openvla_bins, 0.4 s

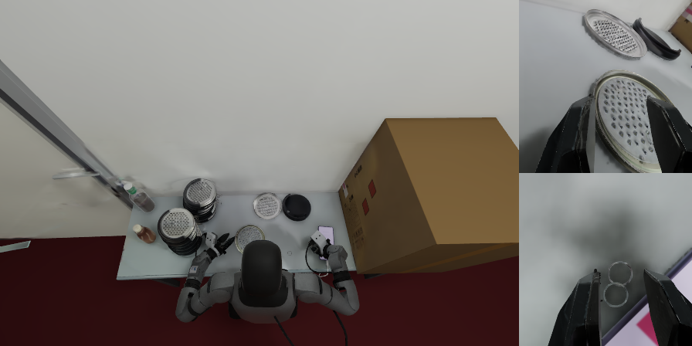R 258 344 1156, -35 11 93, 75 -56 34, 30. L -135 294 1137, 66 -50 56, 72 20 -66, 35. Camera 1197, 1 -50 -87

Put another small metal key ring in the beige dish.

126 132 134 128 128 128 95 128 128 128 128 128 128 115
